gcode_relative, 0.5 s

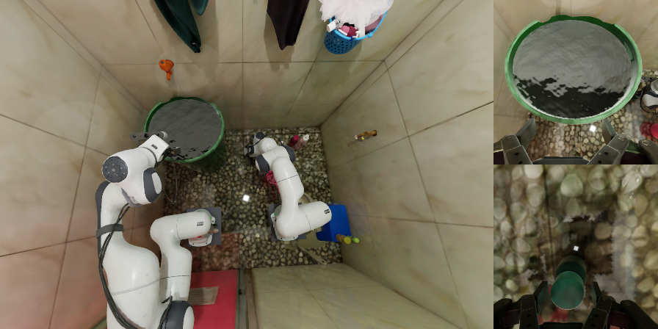R 576 -148 78, 0 1 -100, -6 -100 -1, 62. L 351 340 812, 48 1 -88, 3 -100 0, 87. Camera 69 -5 1544, 25 -3 -97, -6 -100 2

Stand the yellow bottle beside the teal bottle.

T1 G91 G1 X-8.2 Y-11.7 Z65.8 A0.0 B0.1 C-1.8 S61.9
